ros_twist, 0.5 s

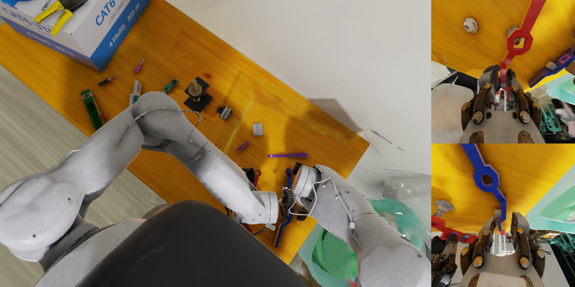R 363 -160 57, -15 -13 -98, 31 -95 8, 33. L 261 -38 69, 0 0 -100, 62 -78 0, 12. Camera 182 20 1039, 19 16 -97, 63 -78 0

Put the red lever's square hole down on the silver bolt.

right_twist: {linear: {x: 0.000, y: 0.000, z: 0.000}, angular: {x: 0.00, y: 0.00, z: 0.00}}
right_gripper: {position: 0.034}
left_twist: {linear: {x: -0.005, y: -0.003, z: -0.035}, angular: {x: 0.00, y: 0.00, z: 0.02}}
left_gripper: {position: 0.007}
